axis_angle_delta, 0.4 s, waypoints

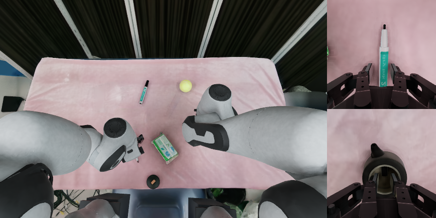R 423 -179 67, 0 0 -100, -100 1 0, 23. L 306 139 21, 0 0 -100, -48 87 0, 34. Camera 163 -14 881, 37 1 -93, 5 -100 1

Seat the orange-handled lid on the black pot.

right position: -0.9 0.3 4.3; rotation: -0.05 0.21 0.98 0.3; gripper: 2.4
left position: -0.1 0.1 5.1; rotation: -0.56 0.09 -0.82 0.2; gripper: 3.8
